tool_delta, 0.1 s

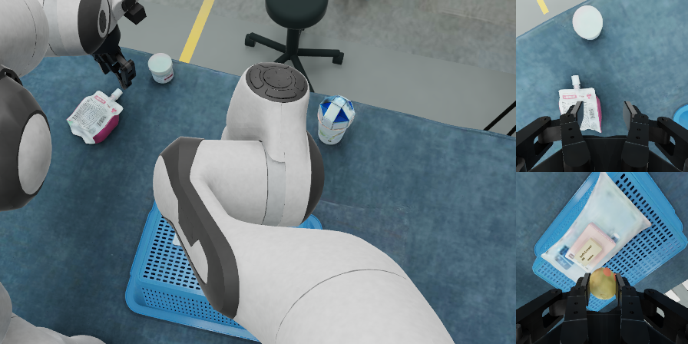R -42 804 297, -19 98 -10, 52 1 -85, 27. L -279 871 611, 1 100 0, 75 -1 -66, 47. Camera 1033, 0 91 42, 100 0 0

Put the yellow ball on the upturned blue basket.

R455508504499499502473 L506470509501499486501
